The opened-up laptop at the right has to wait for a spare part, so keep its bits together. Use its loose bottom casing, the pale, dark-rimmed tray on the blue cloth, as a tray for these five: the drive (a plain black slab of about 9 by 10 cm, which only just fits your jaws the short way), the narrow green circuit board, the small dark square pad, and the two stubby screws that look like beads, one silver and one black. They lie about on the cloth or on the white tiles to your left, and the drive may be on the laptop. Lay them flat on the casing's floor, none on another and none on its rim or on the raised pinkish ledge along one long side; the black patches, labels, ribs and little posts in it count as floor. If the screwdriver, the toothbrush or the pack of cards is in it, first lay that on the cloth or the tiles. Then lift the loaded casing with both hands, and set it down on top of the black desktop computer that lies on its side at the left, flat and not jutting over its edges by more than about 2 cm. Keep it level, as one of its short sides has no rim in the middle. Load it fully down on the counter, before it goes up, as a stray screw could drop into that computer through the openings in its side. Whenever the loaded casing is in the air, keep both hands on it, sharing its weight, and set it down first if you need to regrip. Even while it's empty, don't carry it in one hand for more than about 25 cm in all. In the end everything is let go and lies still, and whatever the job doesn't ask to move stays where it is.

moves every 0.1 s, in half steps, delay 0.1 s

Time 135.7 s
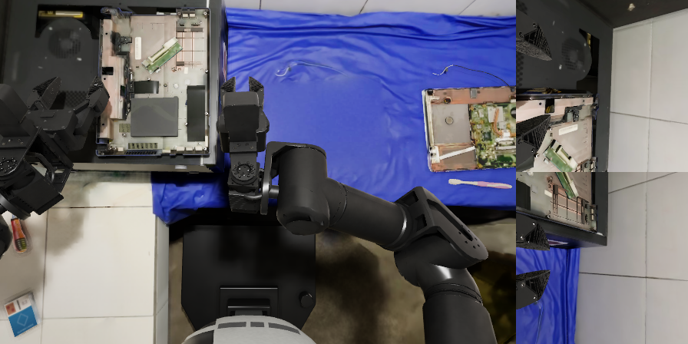C585 R498646311499550587600500501025e577627224 L416646313497550587600500503071e369588190

L510504496
L508504496
L508504496
L508504496
L508504496
L508504496
L506502498
L504502498
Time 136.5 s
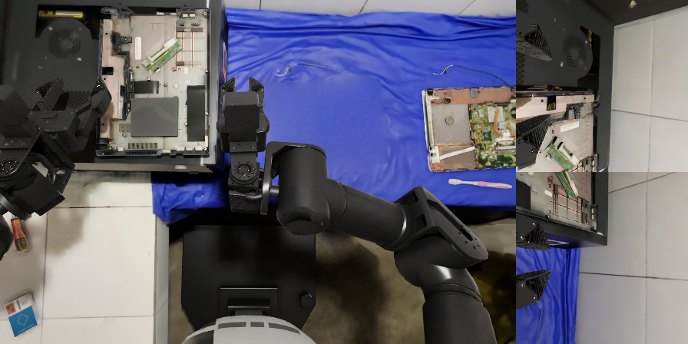C585 R498646311499550587600500501025e577627224 L417646312498550586600500502071e369588190

hold
hold
hold
hold
hold
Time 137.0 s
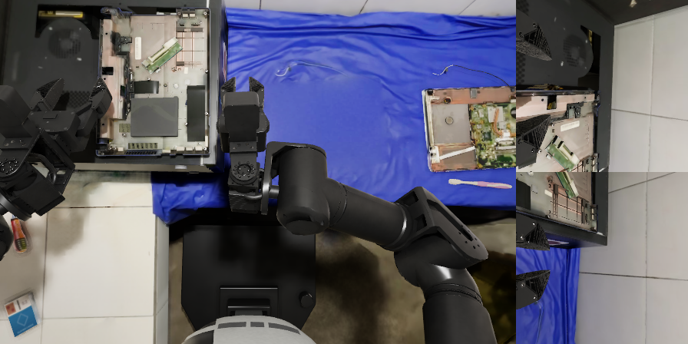C585 R498646311499550587600500501025e577627224 L418646312499550586600500502071e369588190

hold
hold
hold
hold
hold
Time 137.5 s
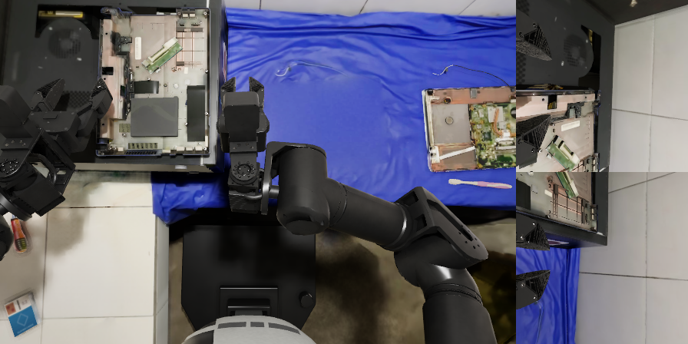C585 R498646311499550587600500501025e577627224 L418646312499550586600500502071e369588190

hold
hold
hold
